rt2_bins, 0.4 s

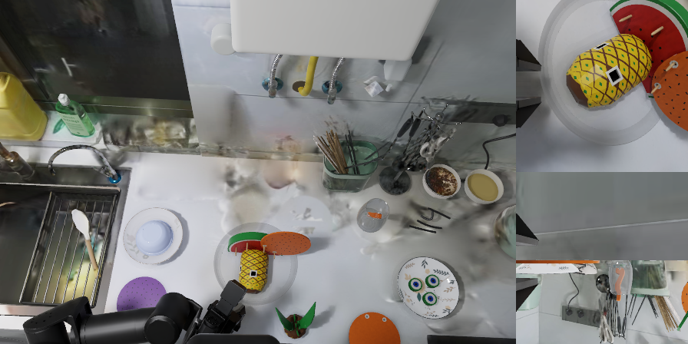R 101 -328 2, 94 -35 0, 0 0 100, 33. L 252 18 44, 47 -29 -83, -53 -85 0, 26. Camera 52 -26 1252, 45 0 -89, 5 -100 2

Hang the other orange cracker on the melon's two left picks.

0 130 136 128 129 129 110 179 128 128 128 128 128 128 191
